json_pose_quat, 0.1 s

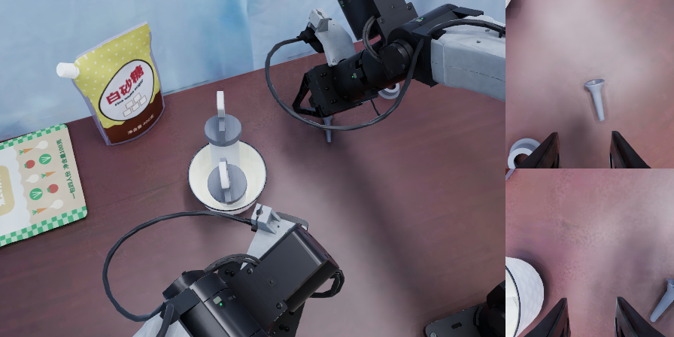R 384 -175 105, 34 43 -84, 20 -90 -38, 32. L 149 -21 98, 26 -28 -92, -63 -77 6, 33. Camera 49 37 710, 39 -14 -91, -34 -94 0
{"right": {"position": [0.384, -0.175, 0.105], "rotation": [0.214, -0.956, -0.064, -0.191], "gripper": 0.032}, "left": {"position": [0.149, -0.021, 0.098], "rotation": [0.092, 0.926, -0.323, 0.173], "gripper": 0.033}}

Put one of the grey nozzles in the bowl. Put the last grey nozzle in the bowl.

{"right": {"position": [0.376, -0.193, 0.100], "rotation": [0.146, -0.981, 0.000, -0.125]}, "left": {"position": [0.140, -0.028, 0.098], "rotation": [0.037, 0.957, -0.269, 0.104], "gripper": 0.032}}
